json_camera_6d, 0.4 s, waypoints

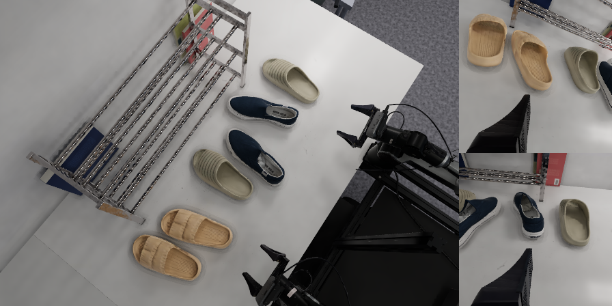R 401 -110 1124, -79 -38 48, 50 -85 15, 100. L 81 334 1014, -66 -50 56, 52 -84 -14, 100. Camera 1193, 0 -27 -96
{"right": {"position": [0.401, -0.110, 1.124], "rotation": [-0.353, -0.360, -0.864, 0.501, -0.852, 0.150], "gripper": 0.100}, "left": {"position": [0.081, 0.334, 1.014], "rotation": [-0.547, -0.198, -0.814, 0.516, -0.845, -0.142], "gripper": 0.100}}

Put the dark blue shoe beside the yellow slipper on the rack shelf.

{"right": {"position": [0.401, -0.110, 1.124], "rotation": [-0.353, -0.360, -0.864, 0.501, -0.852, 0.150], "gripper": 0.100}, "left": {"position": [0.088, 0.315, 1.016], "rotation": [-0.594, -0.320, -0.738, 0.591, -0.796, -0.132], "gripper": 0.100}}
